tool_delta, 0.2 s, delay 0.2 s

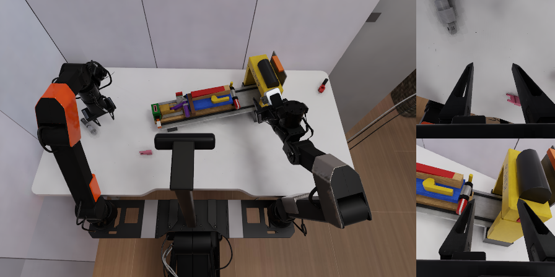R 198 687 515, -29 25 92, 91 -21 34, 51. L -367 814 491, -1 100 -2, 82 2 57, 47. Camera 896, 2 89 46, 100 -2 0

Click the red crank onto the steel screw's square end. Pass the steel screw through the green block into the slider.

R454532486497497511499 L537456524498497485501
